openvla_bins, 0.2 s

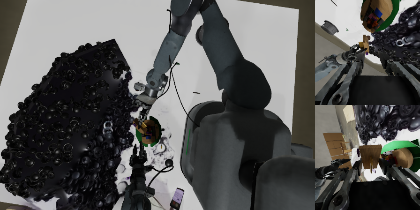R -98 118 870, -30 86 42, 22 -37 91, 47. L -102 207 803, -9 -64 76, -77 53 36, 38. Camera 1187, 0 -12 -99

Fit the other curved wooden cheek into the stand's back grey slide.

125 139 122 123 129 135 6 128 128 128 128 128 128 94
